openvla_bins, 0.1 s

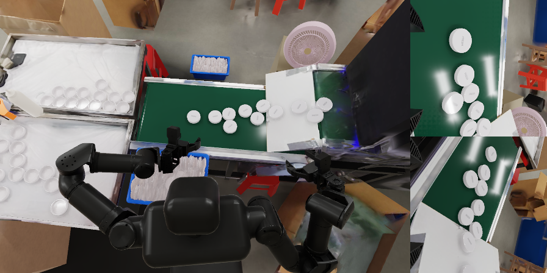R 393 84 1023, -36 -47 81, 89 -43 15, 94. L -70 -1 1133, 37 -43 82, 93 20 -31, 94. Camera 1245, -2 -36 -93

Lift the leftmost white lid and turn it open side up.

128 128 128 128 128 128 255 127 145 136 115 119 126 255
